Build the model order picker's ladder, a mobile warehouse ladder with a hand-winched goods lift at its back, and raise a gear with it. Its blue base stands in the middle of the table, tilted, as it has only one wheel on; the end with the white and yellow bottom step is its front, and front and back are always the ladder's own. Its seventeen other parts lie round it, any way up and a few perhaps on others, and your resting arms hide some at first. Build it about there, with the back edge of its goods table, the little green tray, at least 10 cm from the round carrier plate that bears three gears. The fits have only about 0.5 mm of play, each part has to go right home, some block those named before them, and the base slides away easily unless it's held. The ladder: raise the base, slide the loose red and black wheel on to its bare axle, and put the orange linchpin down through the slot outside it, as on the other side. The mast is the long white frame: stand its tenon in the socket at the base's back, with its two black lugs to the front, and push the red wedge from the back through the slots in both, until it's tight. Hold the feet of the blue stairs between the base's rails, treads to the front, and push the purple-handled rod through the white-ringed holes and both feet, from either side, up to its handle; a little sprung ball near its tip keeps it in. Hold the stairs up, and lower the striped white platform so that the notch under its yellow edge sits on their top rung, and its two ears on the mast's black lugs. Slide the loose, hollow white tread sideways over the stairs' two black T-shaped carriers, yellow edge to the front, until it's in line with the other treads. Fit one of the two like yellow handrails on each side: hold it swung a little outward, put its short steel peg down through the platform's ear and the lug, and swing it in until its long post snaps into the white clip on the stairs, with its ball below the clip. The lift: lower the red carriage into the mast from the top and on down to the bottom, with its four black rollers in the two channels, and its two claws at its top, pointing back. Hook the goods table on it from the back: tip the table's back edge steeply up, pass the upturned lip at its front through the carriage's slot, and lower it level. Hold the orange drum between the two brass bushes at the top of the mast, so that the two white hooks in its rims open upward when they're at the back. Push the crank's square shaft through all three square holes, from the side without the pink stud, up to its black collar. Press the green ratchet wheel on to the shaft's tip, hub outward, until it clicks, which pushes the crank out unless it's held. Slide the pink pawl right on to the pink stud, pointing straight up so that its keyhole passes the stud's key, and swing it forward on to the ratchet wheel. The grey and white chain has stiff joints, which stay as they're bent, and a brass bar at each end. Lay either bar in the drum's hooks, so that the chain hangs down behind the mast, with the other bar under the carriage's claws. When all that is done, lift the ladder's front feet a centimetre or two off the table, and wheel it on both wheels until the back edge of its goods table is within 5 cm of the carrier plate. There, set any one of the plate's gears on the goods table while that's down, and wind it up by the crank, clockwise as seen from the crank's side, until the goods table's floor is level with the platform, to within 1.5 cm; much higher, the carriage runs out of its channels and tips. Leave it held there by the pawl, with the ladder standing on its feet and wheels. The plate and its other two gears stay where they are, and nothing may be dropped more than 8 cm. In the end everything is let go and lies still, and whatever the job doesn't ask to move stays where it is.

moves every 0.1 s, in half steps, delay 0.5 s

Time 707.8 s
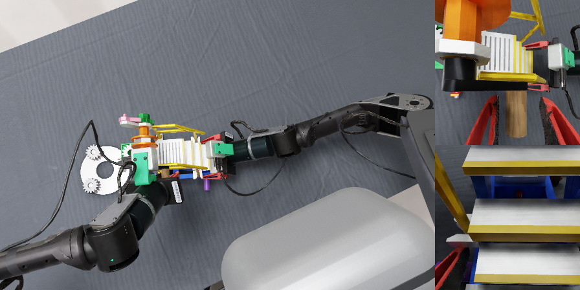C576 R486720297414550492491500600088 L472673280520583553596473506033

R523488506 L493478486
R520488509 L493480486
R519488511 L495482487
R517488510 L496484489
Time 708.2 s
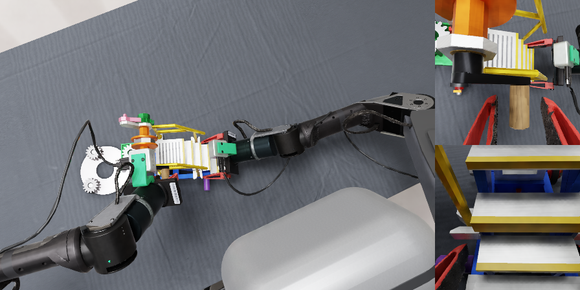C576 R489719297414550492491500600089 L471671278519584552596474507033

R514490508 L497490492
R516486507 L497484488
R523482508 L496478480
R528482511 L493472481
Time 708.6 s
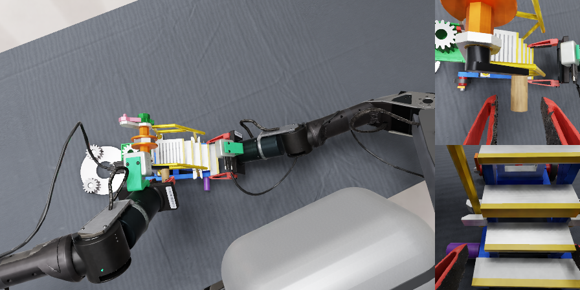C576 R493717297414550492491501600089 L470667276519583552596474507033

R530482512 L492472483
R522486510 L492480488
R511490509 L496490494
R504494506 L498498495
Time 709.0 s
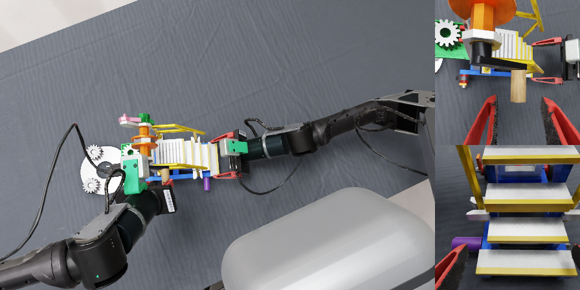C576 R496715297414550492491501600089 L469665274519584551596474507033

R500494504 L501500494
R500496504 L501500494
R502496505 L502500496
R502496505 L502500496
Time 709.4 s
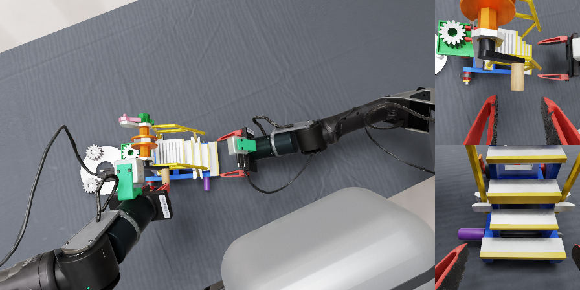C576 R500714298414550493492501600089 L468661272519583552596474507033

R500496504
hold
hold
hold
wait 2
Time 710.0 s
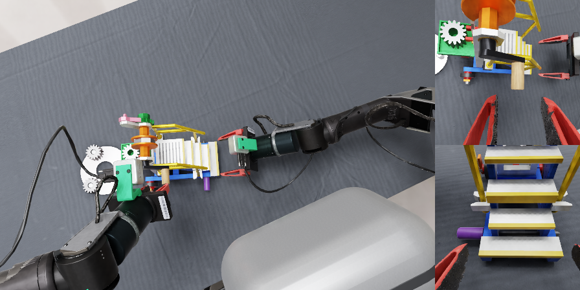C576 R500713299414550493492500600089 L468661272519583552596474507033

hold
hold
hold
hold
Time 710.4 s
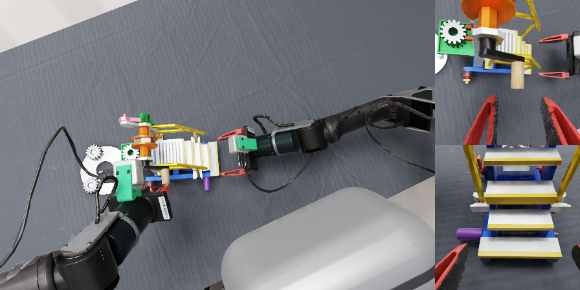C576 R500713299414550493492500600089 L468661271519583552596474507033

hold
hold
hold
hold
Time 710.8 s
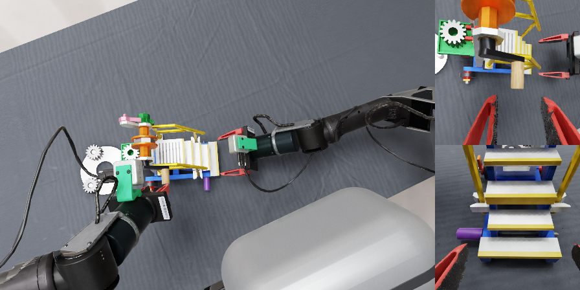C576 R500713299414550493492500600089 L468661271519583552596474507033

hold
hold
hold
hold
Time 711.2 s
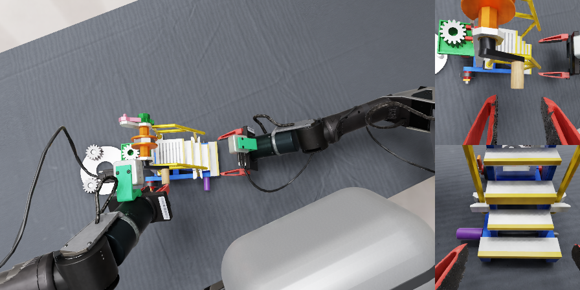C576 R500713299414550493492500600089 L468661271519583552596474507033

done
